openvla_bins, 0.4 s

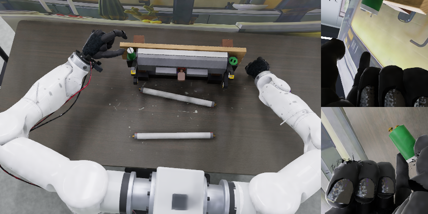R 435 -149 1332, 20 25 95, 23 93 -29, 17, tips 9 -141 201, 7 -164 192, 2 -128 109, 15 -127 98, 24 -125 89. L -127 -221 1027, 99 16 6, 16 -99 -5, 30, tips -15 139 192, -8 172 187, -18 123 105, -6 123 92, 0 126 80. Camera 1253, 1 -34 -94

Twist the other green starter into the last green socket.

128 128 128 127 128 128 0 128 128 128 128 128 128 128 128 128 128 128 128 128 128 128 128 128 128 128 128 128 92 128 128 128 128 128 128 128 128 128 128 128 128 128 128 128
